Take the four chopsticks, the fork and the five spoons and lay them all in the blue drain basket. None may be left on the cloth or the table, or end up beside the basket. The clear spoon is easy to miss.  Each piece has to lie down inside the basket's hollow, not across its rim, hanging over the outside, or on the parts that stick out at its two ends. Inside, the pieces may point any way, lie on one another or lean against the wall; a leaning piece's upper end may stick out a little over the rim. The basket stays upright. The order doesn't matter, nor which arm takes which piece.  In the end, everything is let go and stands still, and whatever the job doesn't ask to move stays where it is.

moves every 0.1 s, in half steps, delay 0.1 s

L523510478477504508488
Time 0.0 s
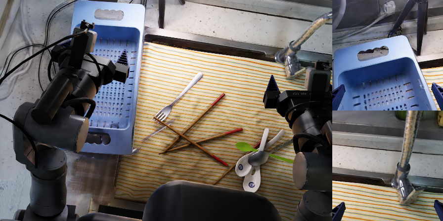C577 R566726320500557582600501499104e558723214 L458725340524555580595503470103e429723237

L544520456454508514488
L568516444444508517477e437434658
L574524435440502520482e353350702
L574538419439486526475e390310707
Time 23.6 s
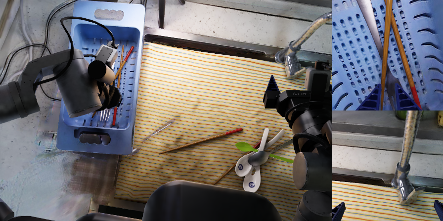C577 R566726320500557582600501499104e558723214 L453759316508598518592500462018e394674277

L537380478506516497508
L581424462511534494505
L616470455515548491500e539534526
L633500436511556490500e554558530
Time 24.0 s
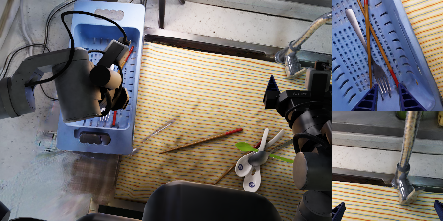C577 R566726320500557582600501499104e558723214 L464742312514596523585500447026e395667279

L630504440512554488500
L628508439512554488500
L630506440510554486500
L630512442508552487500
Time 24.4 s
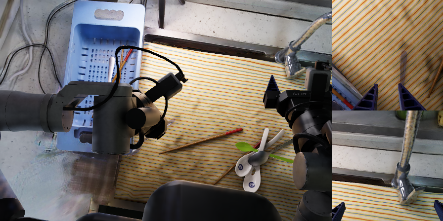C577 R566726320500557582600501499104e558723214 L491743300530593522558500419026e407678284

L627518445506548487500e577554510
L604526453504536489500e567554501
L581534462501522492500
L541524479500510498500
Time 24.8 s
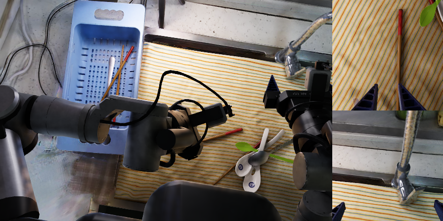C577 R566726320500557582600501499104e558723214 L515747290544588515531501405026e421687286

L513508492
hold
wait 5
L500528500
L498554498500502500500
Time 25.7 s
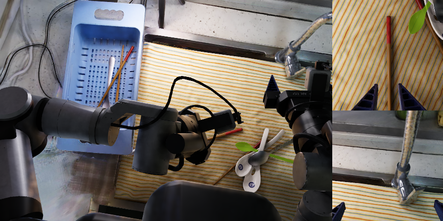C577 R566726320500557582600501499104e558723214 L518750288545588514529501404026e424690286

L495562493
L497554496
L499540496
L497530496
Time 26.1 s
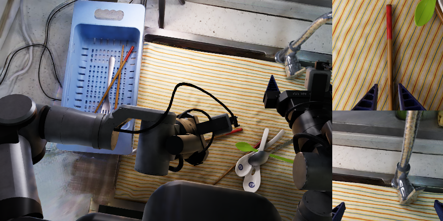C577 R566726320500557582600501499104e558723214 L518760288545588514528501404026e424694283

L500514498
L500506498
hold
hold
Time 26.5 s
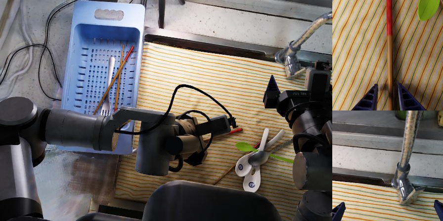C577 R566726320500557582600501499104e558723214 L517763288545588514528501404026e423695282

L502500498500500498474
L502500498500500498474
L500500498500500500487
hold
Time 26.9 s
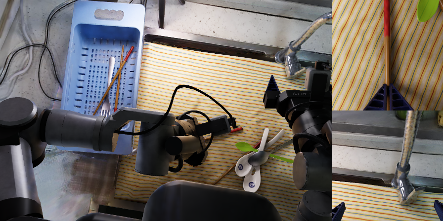C577 R566726320500557582600501499104e558723214 L518763288545588514528500404005e423695282

hold
hold
L500468498
L500438498
L489414518502494498496
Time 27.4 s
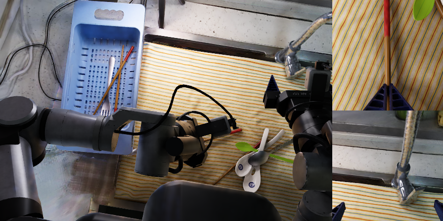C577 R566726320500557582600501499104e558723214 L517760287544589513528500404005e423694283

L472410527502486498496
L456430542502476500496
L447450547502470500496
L464476530502482500496e472496490
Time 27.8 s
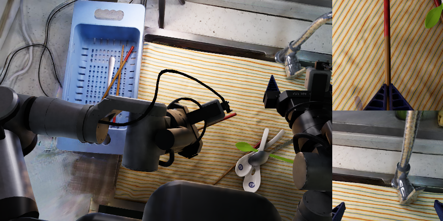C577 R566726320500557582600501499104e558723214 L510745293543589519541500409005e419687286

L489490508e489508492
hold
hold
hold
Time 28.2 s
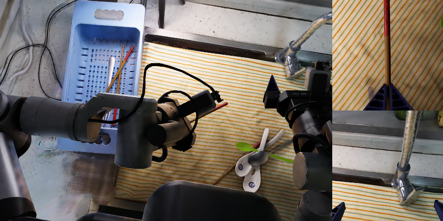C577 R566726320500557582600501499104e558723214 L507743296542588522545501411005e416686285

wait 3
L477490518500486500496
L451480536500474500496
L421482560500460500496
L406490572500452500496
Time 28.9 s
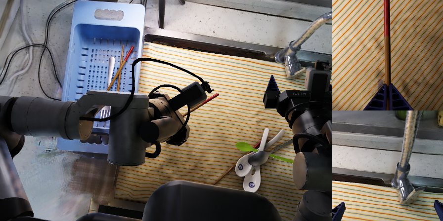C577 R566726320500557582600501499104e558723214 L501740300539588527556500417005e412685283

L399496575500450500496
L401498575500448500496
L399500577500448500496e459500470
L398502580502448502496e467502471
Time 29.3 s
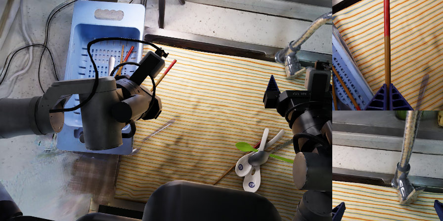C577 R566726320500557582600501499104e558723214 L481739315528588538582499442005e401681278

L408528568500452502496
L420550558500460502496
L451576532500476500496
L476590514500490500496
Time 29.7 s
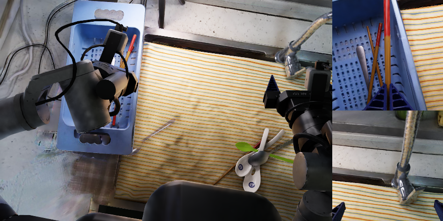C577 R566726320500557582600501499104e558723214 L465746328515588546595500469005e396684273

L493588497
L496574499
L496554499
L496540499e510526486
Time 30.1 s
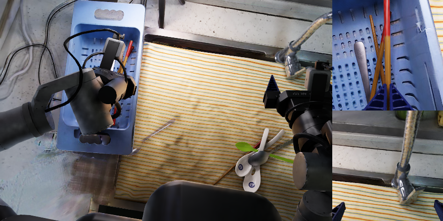C577 R566726320500557582600501499104e558723214 L463761329514588546596500472005e397690269

L496520501498500502515e507518491
L498506500498500500515
L497500505500500500511
L499500504
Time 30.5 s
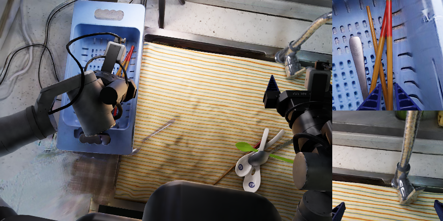C577 R566726320500557582600501499104e558723214 L463765328513588545596500471018e398693268

L497500505
L497500505
L496500503
hold
L498498502
L499498504
L499500504
L498500502
L496500503
L498498502
L498498502
L499498504
L499500504
L496500503
L498498502
L498498502
L498500502
L498500502
L499498504
L498498502
L498500502
L496500503
L498498502
L498498502
L499498504
L498500502
L496500503
L496498503
L495470497
L494440489
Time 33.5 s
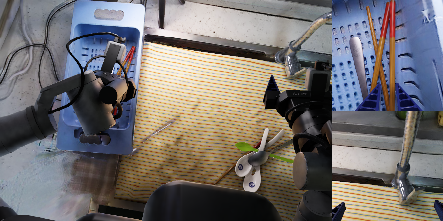C577 R566726320500557582600501499104e558723214 L463764328513589544596500471019e398692268

L497406482502502500509
L500390474502504500509
L525410455494524503508
L548438435487544506500
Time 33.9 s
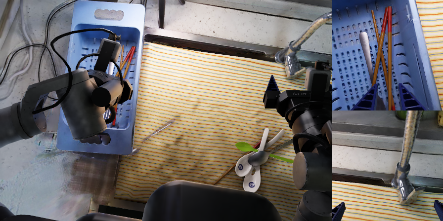C577 R566726320500557582600501499104e558723214 L463747322515590542595500468027e395686270

L562474431484552511500e534496535
L566500432484554513500e551508540
L573520425482554513500
L569526428486552514500
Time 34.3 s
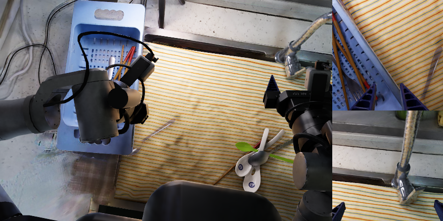C577 R566726320500557582600501499104e558723214 L476743306520595523576500435030e402684277

L561530437490538512500
L547532452493524509500
L523520478497512505500e527496516
L505508495e506486511
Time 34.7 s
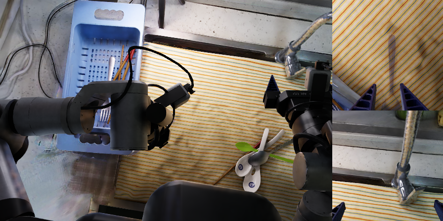C577 R566726320500557582600501499104e558723214 L488749294518598512557499418030e414688283

L495500507
L497500505
L499500504
L499500504
L499500504
L499500504
L499500504
L499500504
hold
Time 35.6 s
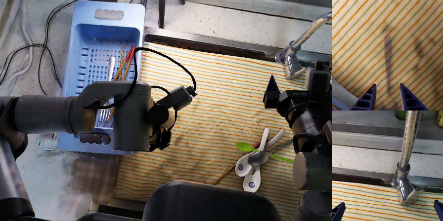C577 R566726320500557582600501499104e558723214 L488749294518598511556499417030e415687284

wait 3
L507528503495500509500
L513554504490500516500
L510558500490502514500
L505552503495500509500e523504506
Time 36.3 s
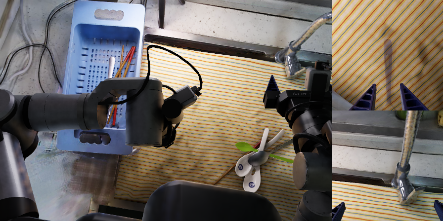C577 R566726320500557582600501499104e558723214 L489756295511599507556500417030e419688285

L502540502e511498504
L502528500
L502512498
L501504496
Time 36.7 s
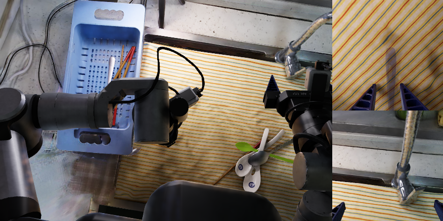C577 R566726320500557582600501499104e558723214 L489763295508599507557501418030e422689286

L501502496
L501502496
L501502496
L501502496
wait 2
L502500498500500500470
L502500498500500500470
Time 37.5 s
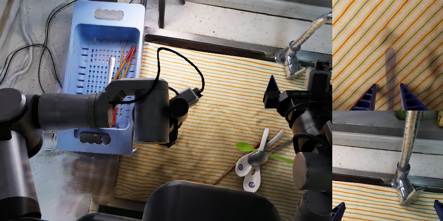C577 R566726320500557582600501499104e558723214 L489763295508599507557501418024e422689285

L502500498500500500483
L500500498500502500493
L500500498500502500493
L500500498498500500493
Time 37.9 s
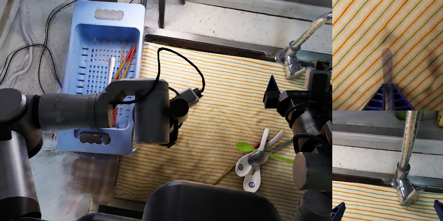C577 R566726320500557582600501499104e558723214 L489763295508599507557501418008e423689285

L518496499
L537492504
L545490505
L542490507
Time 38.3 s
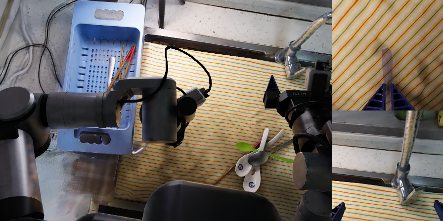C577 R566726320500557582600501499104e558723214 L494763295509599506556500417008e427689286

L537474506
L532458507
L509430517502494500493e504452526
L485412523502488500493e484436527
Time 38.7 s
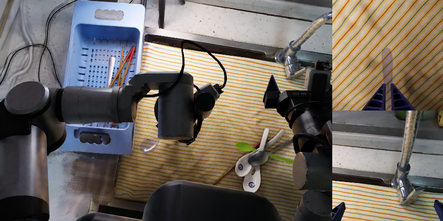C577 R566726320500557582600501499104e558723214 L501756296508600505557499418008e432687289

L457424546504478499493
L444446552502470498493
L459474533500480500493
L489492510e490484504
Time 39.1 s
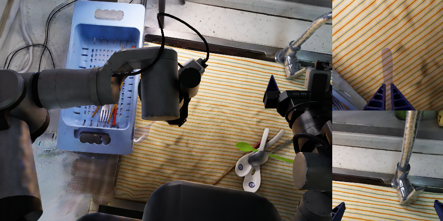C577 R566726320500557582600501499104e558723214 L493744304508599507570500428008e426678292

Le499488504
L498498502
hold
hold
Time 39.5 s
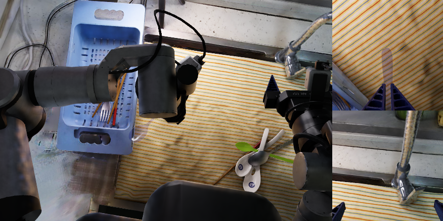C577 R566726320500557582600501499104e558723214 L492743304508599507570500429008e425676292

hold
L469498519500486500493
L437496537500474500493
L405498554500464500493
L394498560500460500493
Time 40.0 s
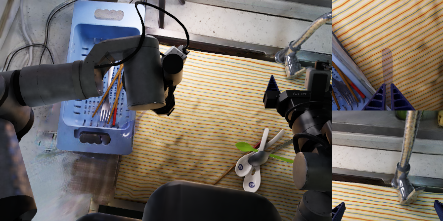C577 R566726320500557582600501499104e558723214 L483743310506599508579500438008e418674291

L387498565500456500493e425472474
L389498565500454500493e435472472
L391514563500456500493
L398532557500460500493
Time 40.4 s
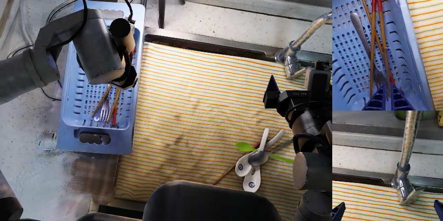C577 R566726320500557582600501499104e558723214 L461743323504599510594500465008e405670285

L433566533500474500493
L468588517500486500493
L491592497
L495580497
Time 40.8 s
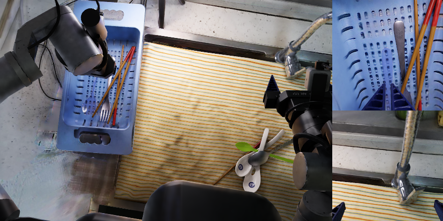C577 R566726320500557582600501499104e558723214 L449756330502599511598500480008e401674282

L497558496
L499542496e511532494
L500522500500500500517e507522495
L502508498498500500517
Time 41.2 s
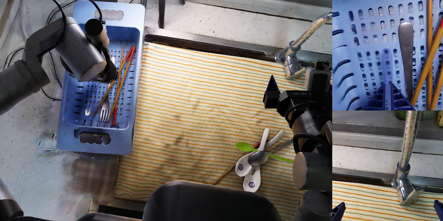C577 R566726320500557582600501499104e558723214 L449766329502599511598500481009e403680281

L498500500500500500513
hold
hold
hold
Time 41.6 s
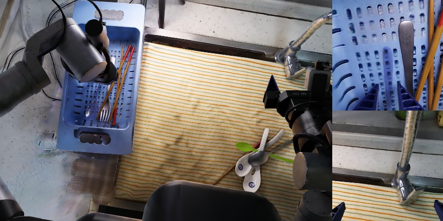C577 R566726320500557582600501499104e558723215 L449767329502599511598500481024e403680281

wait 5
R506520475480502499482 L500470498
R514540449460506501482 L500440498
R521542440458524501472e543486542 L502406500
R522546438458540503481e602468528 L502388498
